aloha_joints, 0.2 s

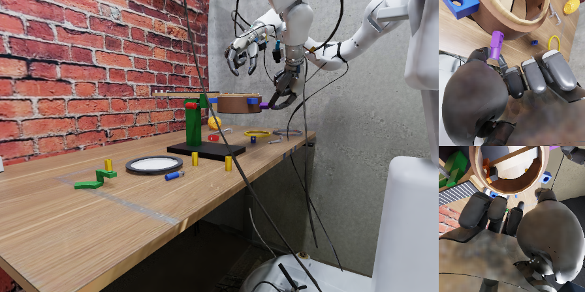R joints -6 -50 -46 -125 0 -8 55, 422 43 301, -23 15 -96, -77 -63 8, 32, tips -66 -142 229, -62 -182 228, -30 -140 134, -6 -137 139, 10 -146 127. L joints -65 46 135 -150 61 -10 -23, 325 18 190, 72 17 -67, -3 -96 -28, 15, tips -56 158 215, -55 182 216, -28 153 120, -7 157 116, 12 161 110. Camera 28 820 242, 52 -83 -22, -85 -53 0
[-1.130, 0.810, 2.365, -2.620, 1.067, -0.171, -0.398, 0.16, -0.056, 0.158, 0.215, -0.055, 0.182, 0.216, -0.028, 0.153, 0.120, -0.007, 0.157, 0.116, 0.012, 0.161, 0.110, -0.107, -0.874, -0.809, -2.187, -0.003, -0.144, 0.962, 0.34, -0.066, -0.142, 0.229, -0.062, -0.182, 0.228, -0.030, -0.140, 0.134, -0.006, -0.137, 0.139, 0.010, -0.146, 0.127]

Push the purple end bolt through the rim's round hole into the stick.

[-1.130, 0.810, 2.363, -2.618, 1.070, -0.169, -0.397, 0.00, -0.056, 0.158, 0.215, -0.055, 0.182, 0.216, -0.028, 0.153, 0.120, -0.007, 0.157, 0.116, 0.012, 0.161, 0.110, -0.094, -0.869, -0.805, -2.164, 0.003, -0.132, 0.968, 0.36, -0.066, -0.143, 0.229, -0.061, -0.181, 0.228, -0.030, -0.140, 0.134, -0.006, -0.137, 0.139, 0.010, -0.146, 0.127]
